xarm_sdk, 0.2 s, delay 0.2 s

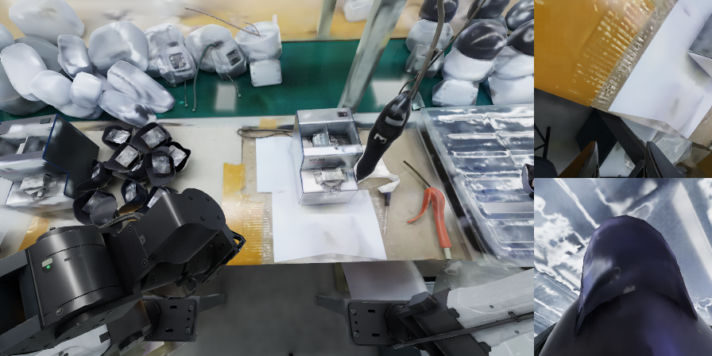R 270 -568 121, 15 20 -97, -84 55 -2, 79. L 129 71 129, 26 -42 -87, 57 -67 49, 29. Camera 63 2 543, 44 2 -90, 1 -100 -2
right.set_servo_cartesian([270.4, -567.9, 121.1, -178.7, 14.6, -122.7])
right.set_gripper_position(686)
left.set_servo_cartesian([129.1, 71.0, 128.6, 150.9, 3.7, 38.4])
left.set_gripper_position(252)

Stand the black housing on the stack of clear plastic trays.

right.set_servo_cartesian([269.0, -565.6, 91.3, -181.2, 15.8, -122.3])
right.set_gripper_position(635)
left.set_servo_cartesian([129.0, 71.1, 128.5, 151.0, 3.7, 38.4])
left.set_gripper_position(256)
